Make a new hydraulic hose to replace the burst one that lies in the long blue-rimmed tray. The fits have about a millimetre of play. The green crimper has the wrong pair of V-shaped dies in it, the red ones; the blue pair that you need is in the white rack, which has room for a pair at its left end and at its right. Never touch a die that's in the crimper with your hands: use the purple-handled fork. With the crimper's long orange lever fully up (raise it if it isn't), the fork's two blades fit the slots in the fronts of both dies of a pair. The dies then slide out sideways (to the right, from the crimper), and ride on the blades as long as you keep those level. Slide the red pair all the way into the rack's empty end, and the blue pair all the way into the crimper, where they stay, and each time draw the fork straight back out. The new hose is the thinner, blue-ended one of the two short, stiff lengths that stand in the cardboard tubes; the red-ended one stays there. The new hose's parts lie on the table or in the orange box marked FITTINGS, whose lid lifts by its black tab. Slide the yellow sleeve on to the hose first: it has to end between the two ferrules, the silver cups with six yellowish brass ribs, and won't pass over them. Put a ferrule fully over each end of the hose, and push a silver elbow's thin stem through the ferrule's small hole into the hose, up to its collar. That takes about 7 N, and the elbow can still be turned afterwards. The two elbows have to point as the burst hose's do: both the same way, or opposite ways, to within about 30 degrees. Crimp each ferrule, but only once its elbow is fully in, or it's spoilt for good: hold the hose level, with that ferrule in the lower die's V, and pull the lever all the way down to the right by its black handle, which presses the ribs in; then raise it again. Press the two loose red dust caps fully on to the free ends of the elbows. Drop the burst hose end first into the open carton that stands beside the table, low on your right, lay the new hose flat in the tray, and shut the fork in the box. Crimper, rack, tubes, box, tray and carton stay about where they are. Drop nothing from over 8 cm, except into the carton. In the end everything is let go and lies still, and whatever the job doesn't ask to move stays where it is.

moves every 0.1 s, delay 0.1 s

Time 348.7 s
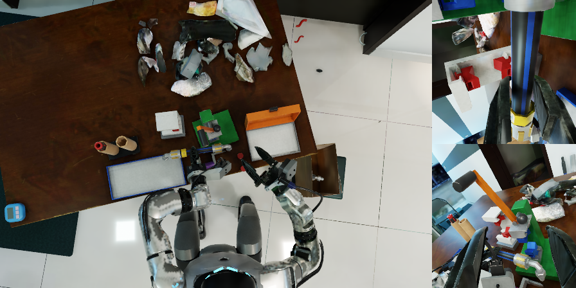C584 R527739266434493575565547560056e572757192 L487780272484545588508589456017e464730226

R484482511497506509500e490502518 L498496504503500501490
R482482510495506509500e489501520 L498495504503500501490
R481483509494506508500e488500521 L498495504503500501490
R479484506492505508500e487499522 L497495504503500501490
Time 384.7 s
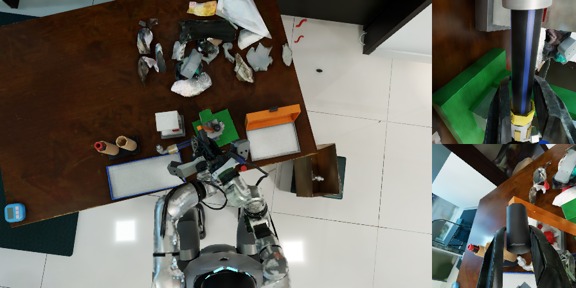C584 R495729275447519582565572525020e537755217 L486780282471549582481413545017e476724229

hold
hold
hold
hold
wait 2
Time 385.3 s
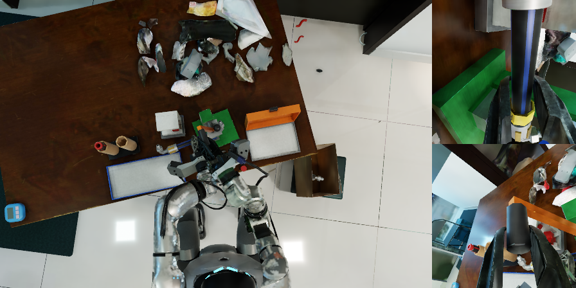C584 R495729275447519582565572526020e538754217 L486780282471549582481413545017e476724229

hold
R505501502
R511500504500500499490
R515499505500500498490
R518499507
R518499507500501499490
R518499507500502499490
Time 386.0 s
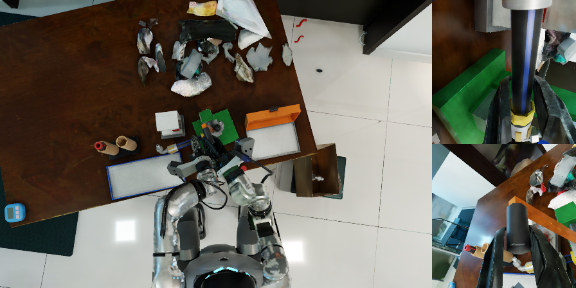C584 R499728276447519582566570526020e540754218 L486780282471549582481413545017e476725229

R519499507
R520501508500502498490
R520502508
R520503508501501499490
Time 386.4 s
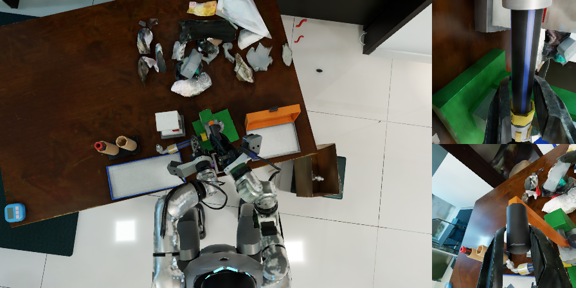C584 R505728278447519583567569527020e544753219 L486780282471549582481413545017e476725229

R520504508
R520505507500501499490
R518506507
R518506507499500498490
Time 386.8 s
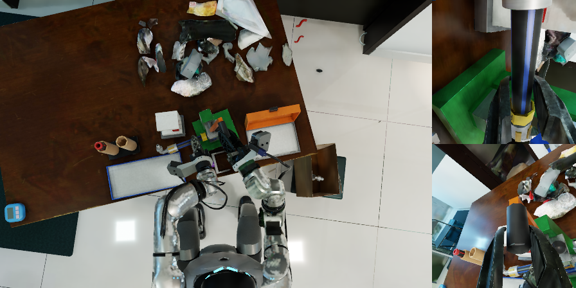C584 R510728281448519583568568527020e548753219 L486780282471549582481413545017e476725229

R518507507
R517509506500501499490e506501497
R517510506500501499490e505503496
R517510506
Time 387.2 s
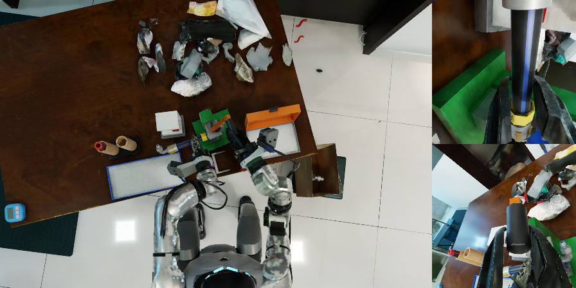C584 R516730283448519583569567527020e552752218 L486780282471549582481413545017e476725229

R516511506500500497490
R515511505
R515511505500500498490
R514513505500500498490
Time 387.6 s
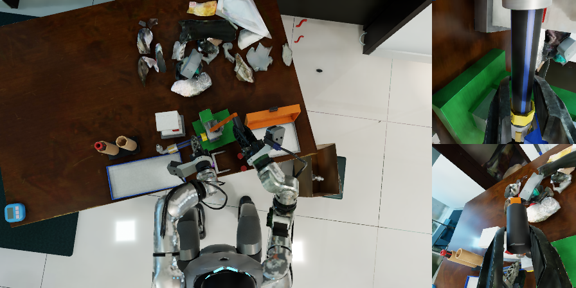C584 R520733285449519584570566528020e554753217 L486780282471549582481413545017e476725229

R513514505
R513514504500500497490
R512514504
R512514504501501498490
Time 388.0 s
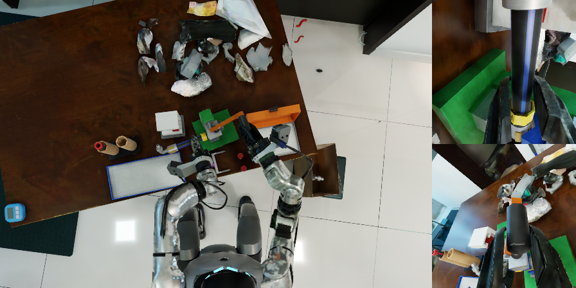C584 R524737286449519584571565528020e557753215 L486780282471549582481413545017e476725229

R512515504501501498490
R512514504
R511515503500500497490
R510517503
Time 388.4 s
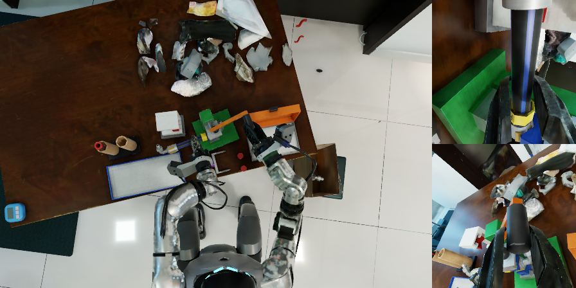C584 R528742288450519584572563529020e559754213 L486780282471549582481413545017e476725229

R510519502
R509520502499500497490
R508520502500500497490
R508520502499500497490
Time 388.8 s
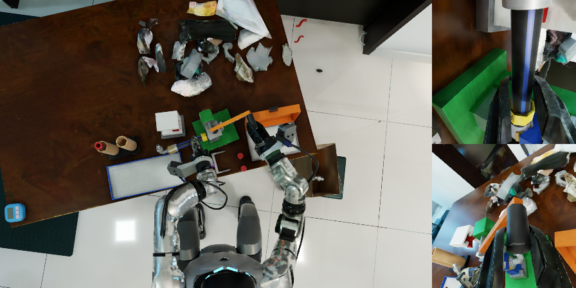C584 R531747289450519585573561529020e561755211 L486781282471549582481413546017e476725229

R507518501
R505514500 L500498501
R504514500499500498490 L500498501
R503515500
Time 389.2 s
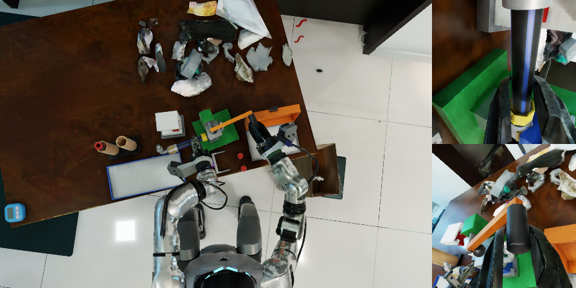C584 R532751290451519585574561530020e562755210 L486781282472549582481413546017e476725229

R503516500
R502514499499500498490
R501513499
R501512499
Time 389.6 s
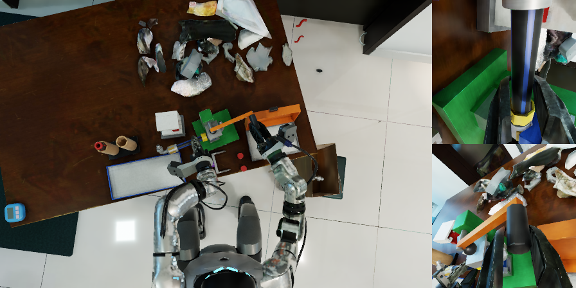C584 R533754290451519585575559530020e562756209 L486781282472549582481413546017e476725229

R501512499
R500511498
R500510498
R500509498
